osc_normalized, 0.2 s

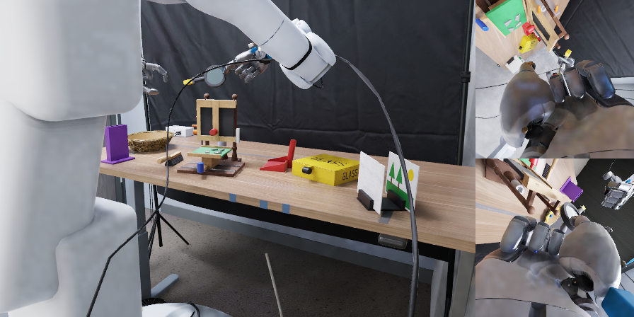R 549 72 335, -52 68 -51, -85 -40 34, 10, tips -42 -157 231, -40 -172 231, -20 -146 137, 1 -147 132, 19 -153 122. L 377 212 292, 46 -63 -62, 46 -43 78, 37, tips -37 146 234, -35 192 234, -8 146 136, 12 148 131, 31 154 121. Camera -554 -615 336, 85 48 -23, 50 -87 1

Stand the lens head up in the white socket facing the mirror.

[0.132, 0.039, 0.078, -0.161, -0.139, 0.012, 1.00, 0.000, 0.000, 0.000, 0.000, 0.000, 0.000, 0.000, 0.000, 0.000, 0.000, 0.000, 0.000, 0.000, 0.000, 0.000, -0.030, -0.019, -0.121, 0.213, 0.008, -0.051, 0.17, 0.000, 0.000, 0.000, 0.000, 0.000, 0.000, 0.000, 0.000, 0.000, 0.000, 0.000, 0.000, 0.000, 0.000, 0.000]
